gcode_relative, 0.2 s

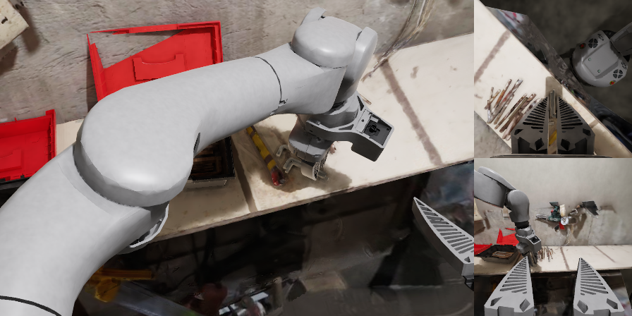R 342 -259 220, 94 1 -34, 1 -100 1, 119. L 529 -135 20, 9 -6 -99, -76 64 -11, 18. Camera 64 83 874, 51 -9 -86, -18 -98 0

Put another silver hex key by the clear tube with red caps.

T2 G91 G1 X0.0 Y0.1 Z10.3 A0.0 B0.0 C0.0 S19.2
